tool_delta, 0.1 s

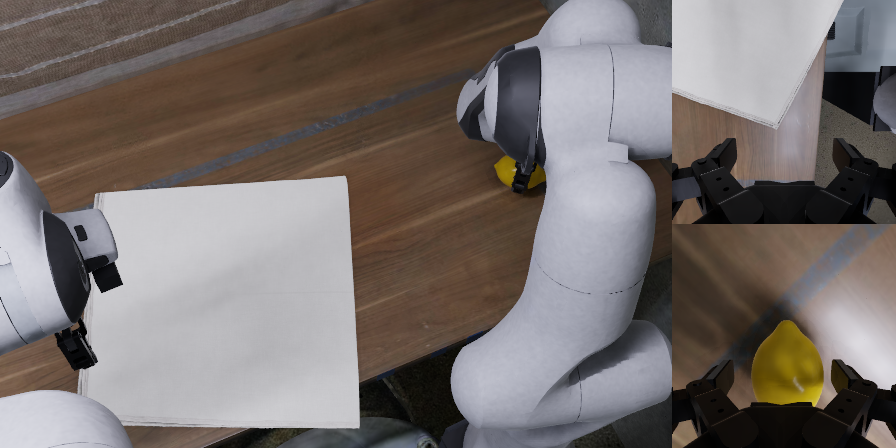R 327 1215 805, 1 100 0, -33 0 -94, 85. L -320 965 399, 2 100 -5, 43 -6 -90, 85. Camera 1252, 0 87 50, 100 0 0

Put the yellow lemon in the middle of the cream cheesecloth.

R497503506500499499500
